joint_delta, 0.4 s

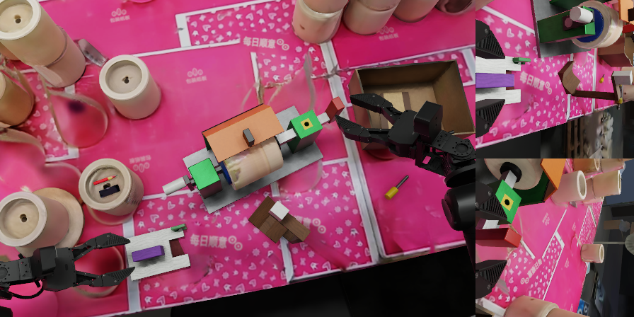R joints 20 -30 -21 -122 -19 34 44, 466 -292 190, 70 54 -46, 61 -79 0, 55. L joints 14 71 -16 -91 30 -22 -65, 278 269 112, -1 -82 -57, -100 0 1, 54. Camera 213 28 1021, 24 -6 -97, -25 -97 0

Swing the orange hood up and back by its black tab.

R501500500500500500500499 L516612550330592622571505
